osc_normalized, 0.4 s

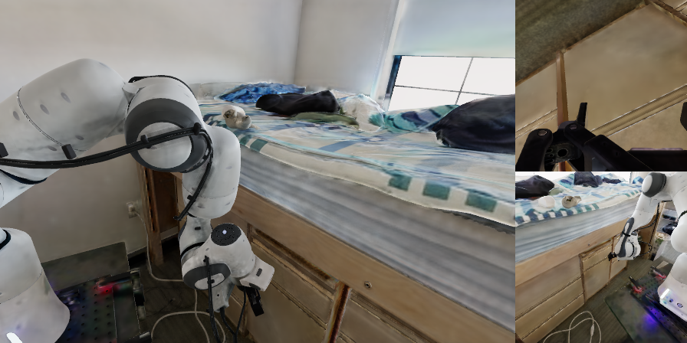R 534 -46 -517, 36 9 -93, 26 95 19, 87. Camera 201 -520 176, 50 77 -40, 85 -52 6

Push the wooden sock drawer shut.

done
